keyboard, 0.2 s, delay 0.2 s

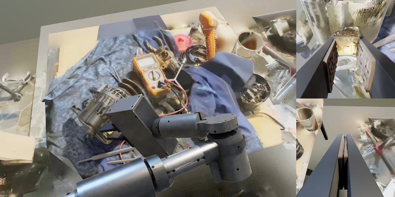R 576 400 333, -17 64 75, 97 -2 24, 0. L -95 532 203, -72 66 20, 55 72 -42, 20. Camera 647, 0 87 49, 100 0 0

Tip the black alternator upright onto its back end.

L> a1 s1 e1 x20
